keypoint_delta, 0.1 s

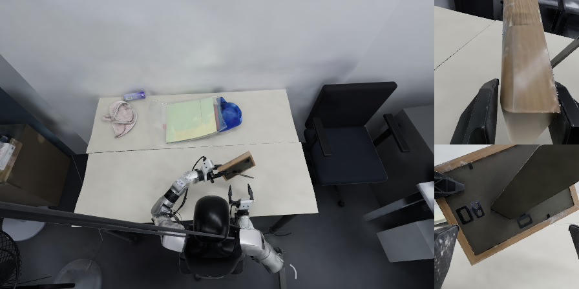R 105 1075 373, -9 -17 98, 99 9 11, 80. L 32 1043 449, 92 18 35, 37 -15 -92, 28. Camera 1192, 0 87 49, 100 0 0

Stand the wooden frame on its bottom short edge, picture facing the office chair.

R505502492497514503507501500 L502485511485523523507508473
